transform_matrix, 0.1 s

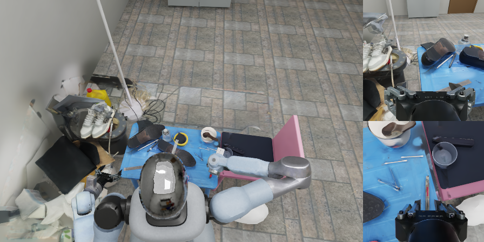R 318 -265 39, 24 -9 -97, -38 -93 -1, 33. L 292 334 139, 77 -21 -60, -26 -97 0, 103. Camera -138 -39 1348, 52 -2 -85, -2 -100 1
right matrix: 0.894 -0.375 0.244 0.318 -0.364 -0.927 -0.092 -0.265 0.260 -0.006 -0.966 0.039; gripper: 0.033
left matrix: 0.579 -0.256 0.774 0.292 -0.151 -0.967 -0.207 0.334 0.801 0.003 -0.598 0.139; gripper: 0.103

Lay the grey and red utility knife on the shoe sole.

right matrix: 0.897 -0.375 0.233 0.318 -0.364 -0.927 -0.090 -0.265 0.250 -0.004 -0.968 0.032
